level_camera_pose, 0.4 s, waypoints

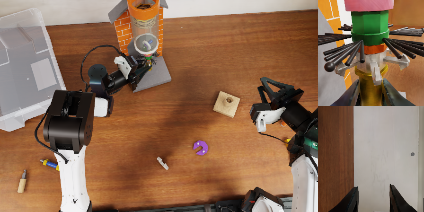R 290 652 318, -47 24 85, -4 -97 26, 31. L -38 795 468, 85 2 53, 53 3 -85, 21. Camera 893, 0 93 37, 100 0 0
R572663330453524585496403526031 L490699367585502553553503415021

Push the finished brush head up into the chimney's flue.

R572663330453525585497404526031 L490694367585504552552502415010
